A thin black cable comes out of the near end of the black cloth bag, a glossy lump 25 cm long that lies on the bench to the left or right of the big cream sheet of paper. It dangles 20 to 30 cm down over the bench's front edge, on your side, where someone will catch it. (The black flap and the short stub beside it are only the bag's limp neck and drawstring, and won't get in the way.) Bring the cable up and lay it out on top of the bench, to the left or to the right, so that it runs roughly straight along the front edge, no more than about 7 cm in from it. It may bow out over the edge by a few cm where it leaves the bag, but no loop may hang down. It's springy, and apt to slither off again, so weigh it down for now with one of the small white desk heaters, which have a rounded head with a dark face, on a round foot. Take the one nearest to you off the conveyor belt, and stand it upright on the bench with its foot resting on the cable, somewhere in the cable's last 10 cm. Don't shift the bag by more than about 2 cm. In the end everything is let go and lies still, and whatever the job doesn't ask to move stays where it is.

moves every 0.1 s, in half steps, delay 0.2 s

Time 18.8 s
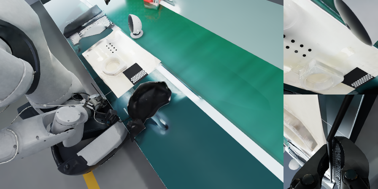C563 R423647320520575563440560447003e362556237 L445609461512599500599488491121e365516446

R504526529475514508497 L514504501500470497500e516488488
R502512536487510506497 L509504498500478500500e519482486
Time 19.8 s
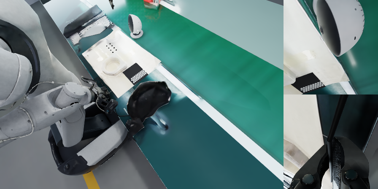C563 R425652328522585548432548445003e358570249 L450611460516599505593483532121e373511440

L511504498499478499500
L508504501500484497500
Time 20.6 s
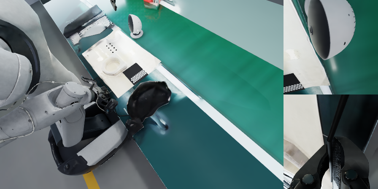C563 R425652328521585548432548445003e358571249 L453612459516599506587483546121e377511437

R499502501 L512522487500496500500
R496504504500498500497 L523546472500494500500
R496504504 L519548470
R497504505500496500497 L520550471501496501500
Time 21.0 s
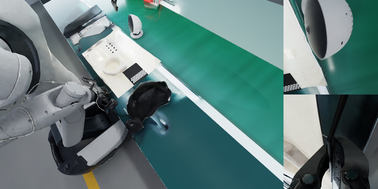C563 R424652329521585548432548445003e358571249 L455616457516598507586482548121e379512436

R497506505 L526554472501494499500
R497506505 L519550470e515552502
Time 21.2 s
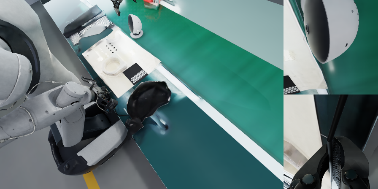C563 R424653329521585548432548444003e359571249 L457620455516598508585482549121e382516435

R495506507501496501497 L517548477499496501500e511558506
R495506507 L521548479497494500500
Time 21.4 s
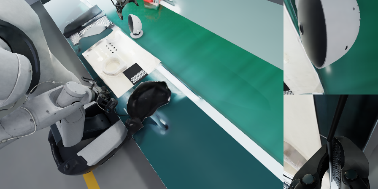C563 R423654329520586548433547443003e359572249 L459625451516598508585482550121e384520435

R497504505 L514538480
R498502504 L511530488
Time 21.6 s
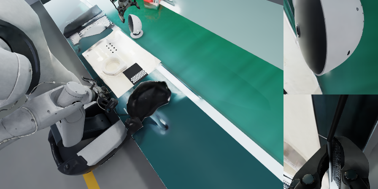C563 R423654330519585548433547443003e359572249 L462630449516598508584482552121e385525434

R500502503 L510528494e504540502
R499504501501498499497 L509530492e503542503
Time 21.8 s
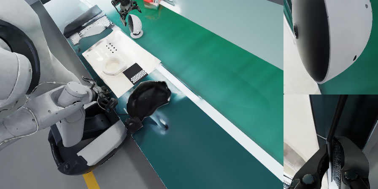C563 R423654331519585549433548443003e360573249 L463632448516598507583483552121e387528434

L503522492
L503516497
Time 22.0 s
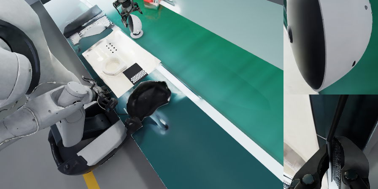C563 R423655331519585549434548443003e360573249 L464635447516598507584483552121e387531434

R500502500 L506516498
L504516496
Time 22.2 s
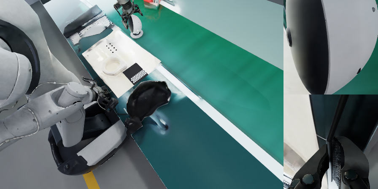C563 R423655331519585549434548442003e360573249 L464636447516598507583483552121e387533434

L502514496
R500502500 L503514497e499522501
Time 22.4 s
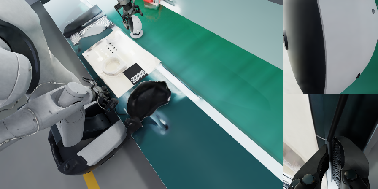C563 R423655331519585549434548442003e360573249 L465638447516598507583483552121e388534433

L503514497e499524501
L503516495
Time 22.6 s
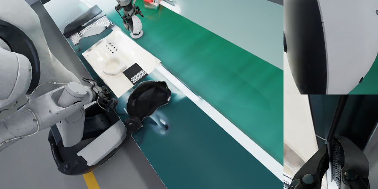C563 R423655331519585549434548442003e360573249 L465639447516598508584482552121e388536433

L501510499
L499504499501500501460
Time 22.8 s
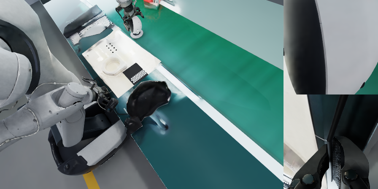C563 R423655331519585549434548442003e360573249 L465640447516598507583483552121e388537433

L499500499501500501460
L500500497500500500460
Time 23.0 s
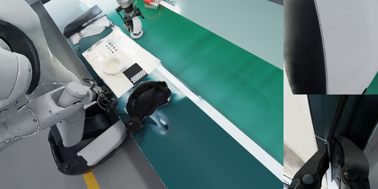C563 R423655331519585549434548442003e360573249 L465641447516598508583483552109e388538433

L500502497500500500460
L500502497500500500460
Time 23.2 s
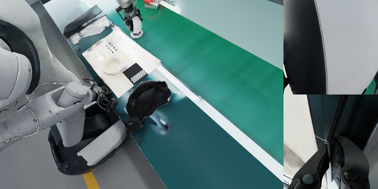C563 R423655331519585549434548442003e360573249 L465641447515598508583483552091e388538433

L500502497500500500460
L499502499
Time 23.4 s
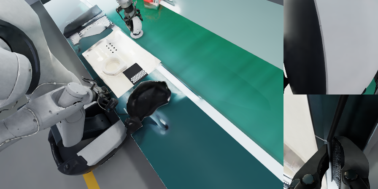C563 R423655331519585549434548442003e360573249 L465641447515598508583483552091e388538433

L500500500
L500500500
L500502500
R501502499 L491474487500504500490
R504502496 L482448476500508500490
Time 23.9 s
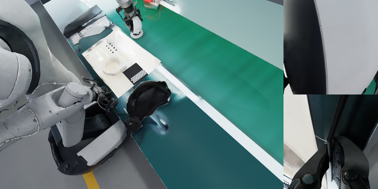C563 R423655331519585549434548442003e360573249 L465641447515598508583483552091e388537433

R504502496 L484446482500506500460
R503502495 L483458472501518499460
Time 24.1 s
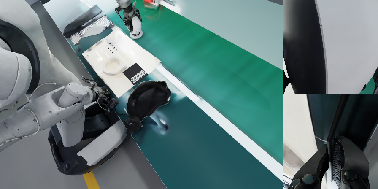C563 R423655330519585549434548442003e360573249 L463637443515599507585483550078e386534435

R505502493 L479464452501530499460e470470524
R503502495 L487474464499522499460e478480517
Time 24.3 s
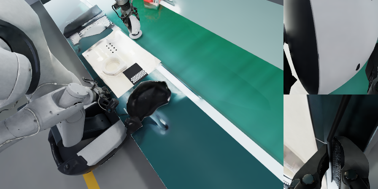C563 R423656330519585549434548442003e360573248 L461633441515599507587483546075e384530437

R502502496 L491482465499522499460
L486488457501532499490
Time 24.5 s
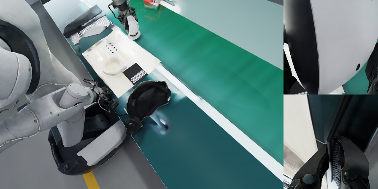C563 R424656330519585550434549443003e360573248 L459631436516599504591484538075e382528438

L481488442501538499490
L481488445501536499490
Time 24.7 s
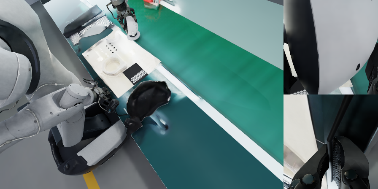C563 R424656330519585550434549443003e360573248 L457630432517599503595483527075e381526439

L482488446501536499490
L482488444500538500490
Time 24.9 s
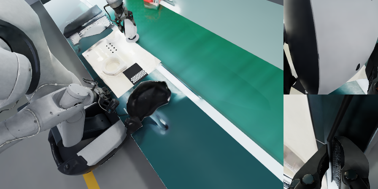C563 R424656330519585550434549443003e360573248 L455630426517599501598483514075e380525439

L484486442499538499490
L485486444500536497490
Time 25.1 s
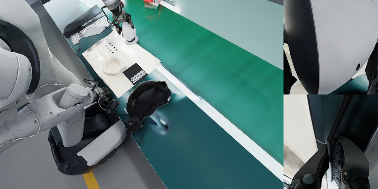C563 R424656330519585550434549443003e360573248 L453629420516599499599484501075e379523440

L481488445501536499490e505468488
L479490446501538499490e510464484
